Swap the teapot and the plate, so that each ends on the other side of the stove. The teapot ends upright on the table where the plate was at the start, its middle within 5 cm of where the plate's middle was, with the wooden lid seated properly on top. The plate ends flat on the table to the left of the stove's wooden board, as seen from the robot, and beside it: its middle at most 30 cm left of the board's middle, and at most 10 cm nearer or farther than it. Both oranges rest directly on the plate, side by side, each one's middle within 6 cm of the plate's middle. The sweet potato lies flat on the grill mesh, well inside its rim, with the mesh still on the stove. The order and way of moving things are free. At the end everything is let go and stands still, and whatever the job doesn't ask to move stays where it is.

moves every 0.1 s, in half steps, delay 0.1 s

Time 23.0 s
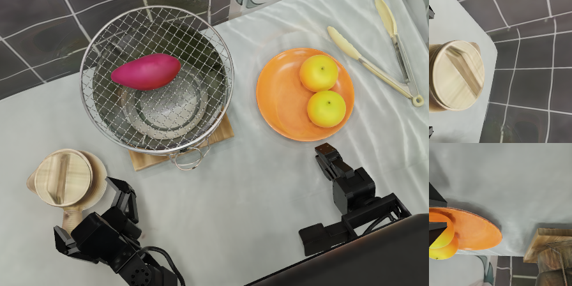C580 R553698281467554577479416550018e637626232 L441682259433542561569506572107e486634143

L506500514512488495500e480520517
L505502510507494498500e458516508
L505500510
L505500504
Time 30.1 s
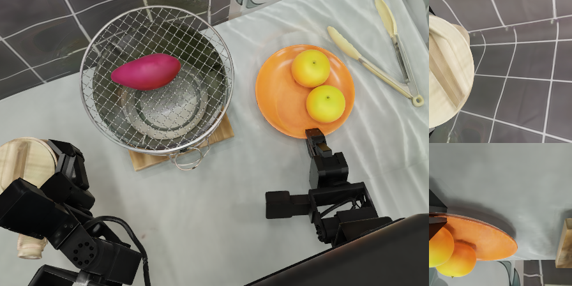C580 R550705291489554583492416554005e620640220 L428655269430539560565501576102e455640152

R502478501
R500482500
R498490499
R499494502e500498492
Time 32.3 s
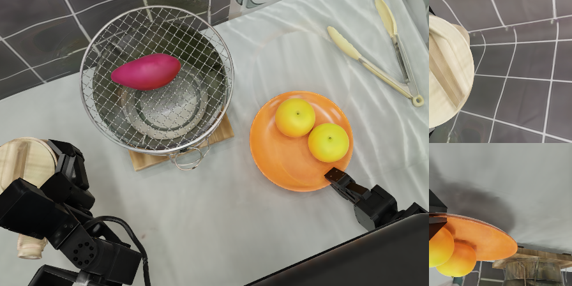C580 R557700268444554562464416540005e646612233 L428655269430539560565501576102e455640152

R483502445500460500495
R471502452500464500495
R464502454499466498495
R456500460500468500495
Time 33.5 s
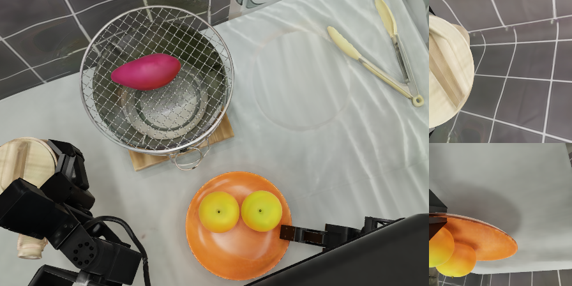C580 R532701242417555513446416508005e644615241 L428655269430539560565501576102e455640152

R439496480499484502495
R438496486499486502495
R438498490501488502495
R437498494501492502495
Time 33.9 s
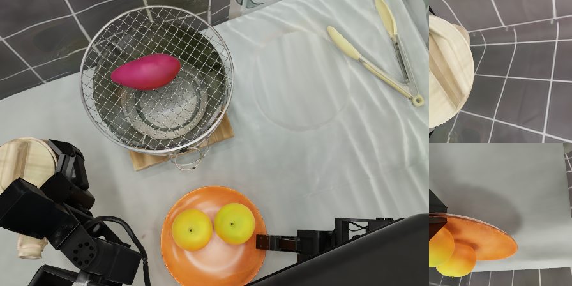C580 R521701238416555503445416502005e639623240 L428655269430539560565501576102e455640152

R437498494500494500495
R437496496
R436496498499496502495
R435498499
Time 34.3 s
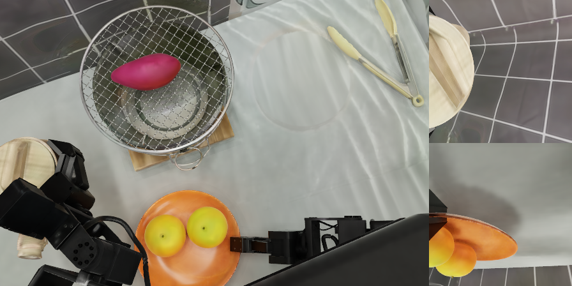C580 R508701237416555500445416499005e632632239 L428655269430539560565501576102e455640152

R436498504
R437496502
R437496502
R437496502499502502495
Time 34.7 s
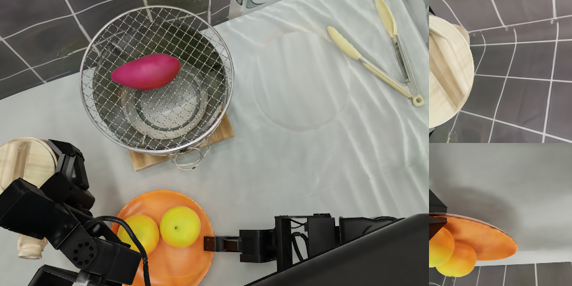C580 R496701238416555499445416499005e623639238 L428655269430539560565501576102e455640152

R436498504
R436498506500504500495
R436498510
R438498513499506502495
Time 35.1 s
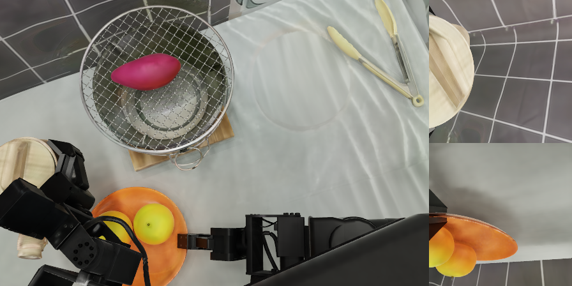C580 R484701239416555501445416500005e613646237 L428655269430539560565501576102e455640152

R441500516499508502495
R440500518500510500495
R441500522500510500495
R444498527499512502495
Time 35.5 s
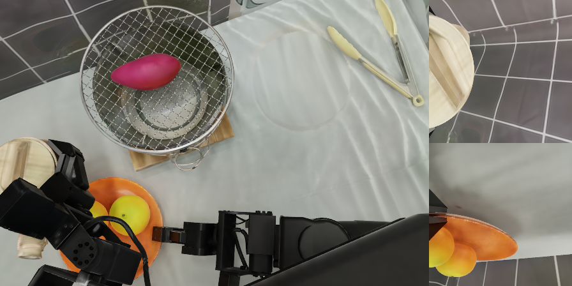C580 R472702243417555506445416503005e602650236 L428655269430539560565501576102e455640152

R447500532500514500495
R449502537500516500495
R450500541499518502495
R454502543500520500495
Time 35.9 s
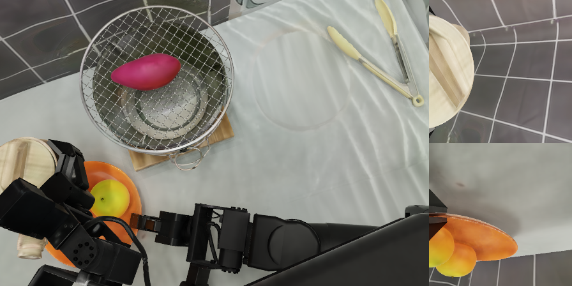C580 R462702249418555515446416509005e591653234 L428655269430539560565501576102e455640152

R453500544500520500495e446506507
R454502543499520502495e444504513
R454500541500518500495
R471498521500510500495
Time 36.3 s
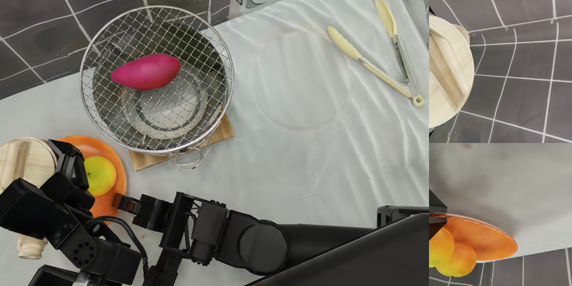C580 R453703258421555527448416517005e581654234 L428655269430539560565501576102e455640152

R475498520500508500495
R478504525500510500495
R474498526499512502495e465498519
R483500516499508502495e478498525
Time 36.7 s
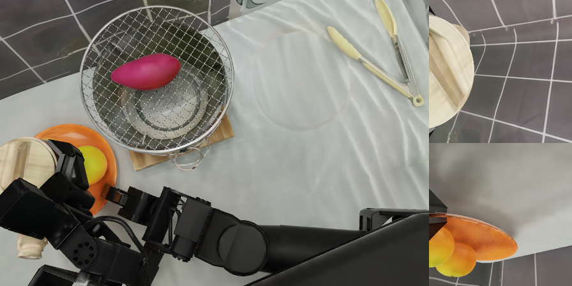C580 R448703263423555533449416521005e574654234 L428655269430539560565501576102e455640152

R485504508
R488508507502502501495
R489508507
R492504506500502500495
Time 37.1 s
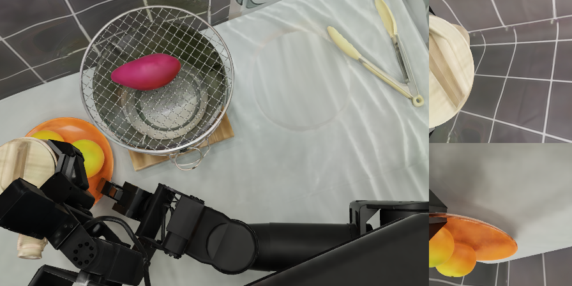C580 R446705265424555535450416522005e570654237 L428655269430539560565501576102e455640152

R494504505e492498521
R495506503e493498523
R496508499
R498510499
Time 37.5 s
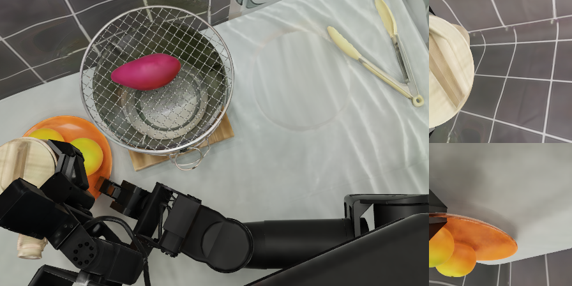C580 R445706266424555536450416523005e569653239 L428655269430539560565501576102e455640152

R498508499
R499504498
Re499498510
Re499498510
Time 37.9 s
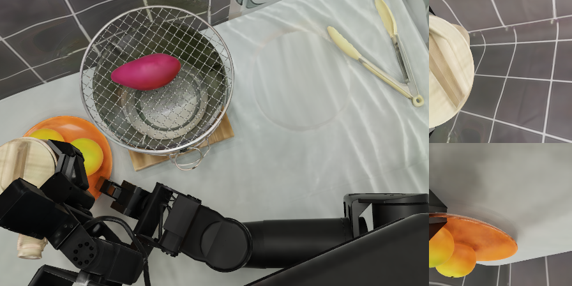C580 R445707266424554536451416523005e568653239 L428655269430539560565501576102e455640152

hold
hold
hold
R502500499500502500514 L504492501500504500490
R502498499500502500512 L505486504500508500490
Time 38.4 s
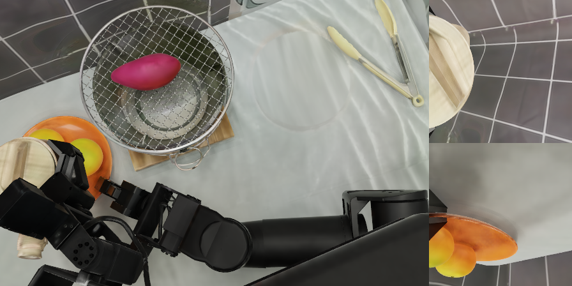C580 R445707266424554536451416523006e568653240 L428655269430539560565500576102e454639152

R503496497498500499510 L510472507500516500490
R503494497 L515462506500522500490
R512492493 L521450508502530501490
R522490490e523500515 L526448510499534502490
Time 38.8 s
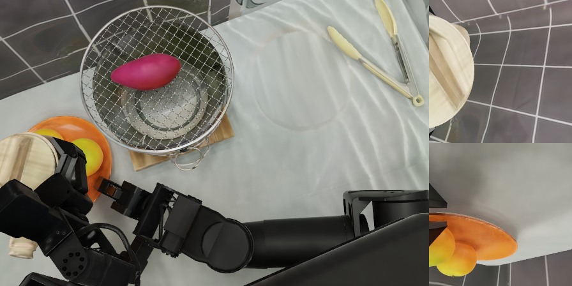C580 R445706266424555536451416523016e570653240 L432649270439540569574499567102e450636150

R532492484e531500515 L534454512499532502490
R532486484 L542460515501532502490
R535486479502494501500 L550474515501530502490e453474505
R541488475500488500500 L554480514499528502490e453478511
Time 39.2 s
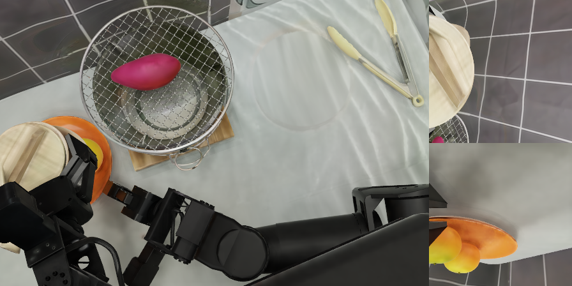C580 R451704263424554536451416523016e576654243 L439641273456539581588500548102e441631148

R548490473500482500500 L561488514500526500490
R550486471500478500500 L562490516500524500490
R554486474500478500500 L562498514500522500490
R552484478499480502500 L562496516501522498490
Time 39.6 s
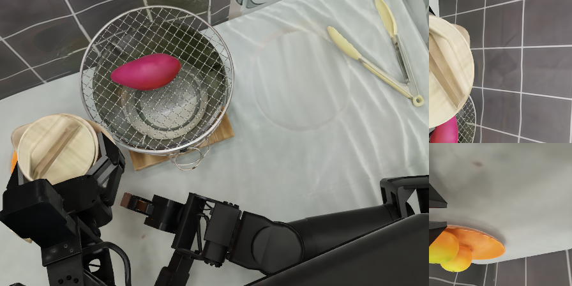C580 R461702257420555525448416516016e588652247 L451639276470539587595501532102e434629151

R555486485498482506500 L564498515501522498490e474506532
R557488492496486505500 L564496515502522501490e472506538
R559492505494490507500 L562498514500522500490
R557492513493494510500e560468530 L562502514498522499490
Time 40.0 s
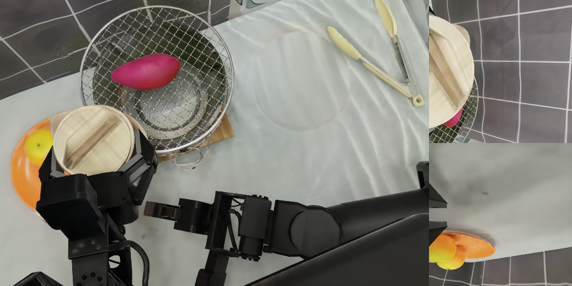C580 R472700253416553513449415512016e601648252 L463638278484539591598500518102e430630157

R558496524493498510500 L562498516500522500490
R556498523493498510500 L562498516500522500490
R556498529491500510500 L562500516501520498490
R555498533491502510500 L561500518502518499490
